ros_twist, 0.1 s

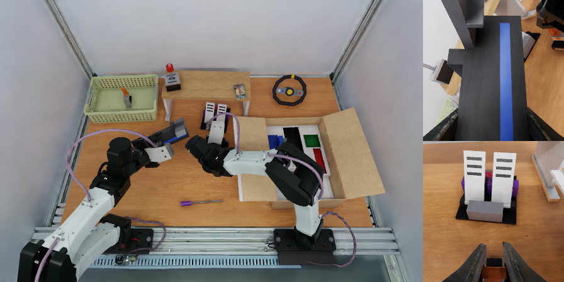R 356 -7 97, 86 -8 -50, -10 -100 0, 16. L 286 172 189, 78 -53 -34, -58 -38 -72, 46. Camera -167 3 961, 50 0 -86, 0 -100 0

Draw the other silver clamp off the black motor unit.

right_twist: {linear: {x: 0.000, y: 0.000, z: 0.000}, angular: {x: 0.00, y: 0.00, z: 0.00}}
right_gripper: {position: 0.000}
left_twist: {linear: {x: 0.000, y: 0.000, z: 0.000}, angular: {x: 0.00, y: 0.00, z: 0.00}}
left_gripper: {position: 0.030}
